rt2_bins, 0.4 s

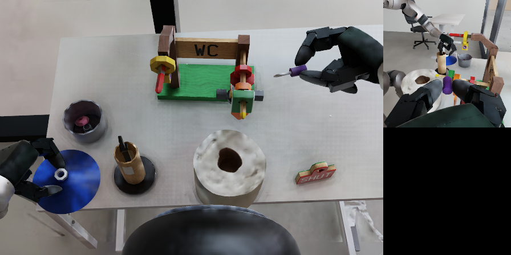R 380 -144 202, -23 94 -25, 97 24 -1, 12, tips -13 77 129, -13 98 127, -50 44 61. L 269 275 32, -3 -70 -72, 100 -2 -1, 33, tips 28 65 122, 31 105 127, 53 42 46. Camera -8 5 766, 46 3 -89, 1 -100 -3

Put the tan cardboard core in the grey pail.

0 128 128 128 128 128 128 255 128 128 128 128 128 128 128 128 128 129 138 138 127 129 127 148 128 128 128 128 128 128 128 128 128
